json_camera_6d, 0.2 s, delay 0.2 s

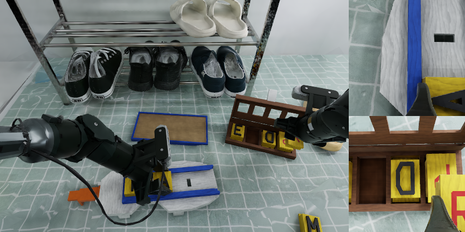R 313 48 551, 16 26 95, 95 23 -22, 36. L -24 148 496, 57 52 63, 10 72 -69, 48. Camera 527, 0 -69 -72
{"right": {"position": [0.313, 0.048, 0.551], "rotation": [0.273, -0.939, 0.210, 0.948, 0.225, -0.223], "gripper": 0.036}, "left": {"position": [-0.024, 0.148, 0.496], "rotation": [0.812, -0.458, -0.362, 0.101, 0.721, -0.686], "gripper": 0.048}}

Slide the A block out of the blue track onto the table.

{"right": {"position": [0.313, 0.049, 0.552], "rotation": [0.273, -0.939, 0.210, 0.948, 0.226, -0.224], "gripper": 0.026}, "left": {"position": [-0.024, 0.147, 0.496], "rotation": [0.813, -0.456, -0.362, 0.099, 0.721, -0.686], "gripper": 0.042}}
